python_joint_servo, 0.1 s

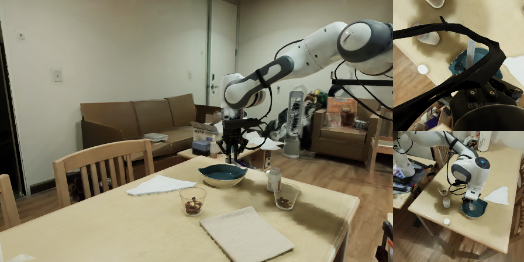R joints -32 47 21 -79 -16 118 38, 679 -200 93, -9 4 -100, 71 71 -3, 21. Camera 231 750 459, 54 -81 -23, -83 -55 1
arm.servo_j([-0.562, 0.827, 0.367, -1.379, -0.281, 2.053, 0.659])
arm.gripper.move(0.021)

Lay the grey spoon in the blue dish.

arm.servo_j([-0.553, 0.993, 0.373, -1.201, -0.271, 2.000, 0.568])
arm.gripper.move(0.000)
